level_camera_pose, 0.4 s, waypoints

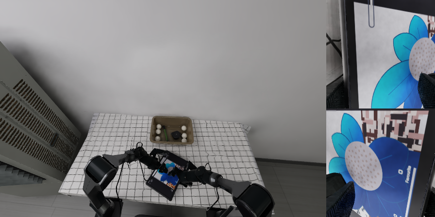R 82 890 214, -55 82 14, 71 55 -44, 70. L 1 894 261, 56 82 -14, 73 -57 -38, 75. Camera 936, 1 76 65, 100 -1 0
R520722304445582514571555456070 L500723315556582486573443462075

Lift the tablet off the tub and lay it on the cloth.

R519723305444581515571557459070 L502722312558579481570439462075
